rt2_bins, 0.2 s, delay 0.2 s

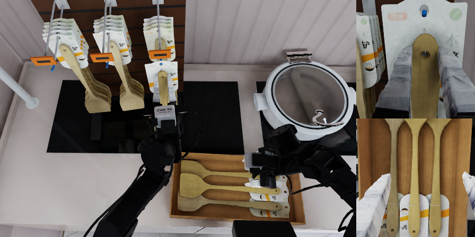R 272 -39 237, 4 57 -82, 100 -3 2, 72. L 425 210 494, 91 12 40, 13 -99 -1, 24. Camera 72 161 1042, 42 2 -91, 3 -100 0

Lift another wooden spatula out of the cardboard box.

0 125 135 88 104 129 127 155 131 128 127 128 128 128 255
